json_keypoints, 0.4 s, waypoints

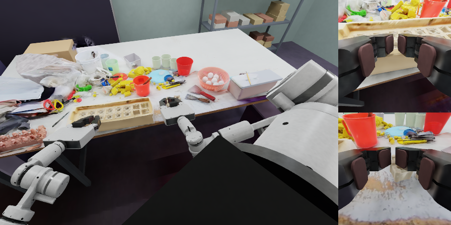R 617 -533 72, 83 -41 -37, -45 -89 -4, 13. L 750 -120 103, 63 -62 -47, -69 -72 1, 22. Base. Head -42 48. Camera 45 -42 785, 50 -45 -74, -67 -74 -1
{"right": {"points": [517.5, -484.3, 116.5, 625.0, -518.5, 72.2, 609.8, -548.3, 71.0]}, "left": {"points": [674.6, -46.4, 159.8, 735.7, -135.4, 103.3, 765.0, -105.2, 103.0]}, "base": [0.0, 0.0, 0.000], "head": [-0.735, 0.836]}

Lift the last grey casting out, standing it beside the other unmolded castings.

{"right": {"points": [517.3, -484.8, 111.2, 624.5, -519.4, 66.7, 609.5, -548.6, 65.6]}, "left": {"points": [674.5, -46.3, 159.7, 735.7, -135.1, 103.1, 764.6, -105.2, 102.7]}, "base": [0.0, 0.0, -0.001]}
